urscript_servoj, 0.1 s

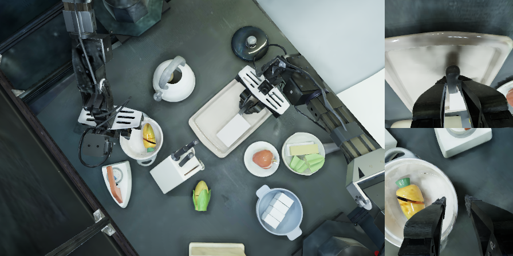R joints -42 6 35 10 24 -3, 253 -152 44, 22 37 -90, 71 -69 -11, 24. L joints -17 38 -14 18 74 60, -69 -6 21, 33 4 -94, -12 99 0, 9. Camera 148 21 766, -8 -10 -99, -78 62 0
servoj([-0.7290, 0.0997, 0.6122, 0.1701, 0.4118, -0.0468]) # right
rq_move(153) # right
servoj([-0.2932, 0.6646, -0.2474, 0.3139, 1.2990, 1.0437]) # left
rq_move(215) # left

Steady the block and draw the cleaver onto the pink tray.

servoj([-0.7287, 0.1001, 0.6141, 0.1810, 0.4063, -0.0572]) # right
rq_move(255) # right
servoj([-0.2947, 0.6590, -0.2363, 0.3180, 1.2879, 1.0420]) # left
rq_move(161) # left
